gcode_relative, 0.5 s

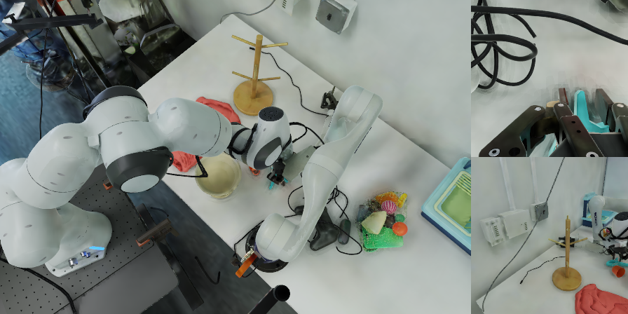R 647 -226 18, 5 -36 -93, -99 -13 0, 35. Camera 296 -400 1093, 22 30 -93, 81 -58 0

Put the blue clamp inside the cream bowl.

G91 G1 X-1.5 Y0.3 Z1.0 A-0.1 B0.0 C0.4 S0.3
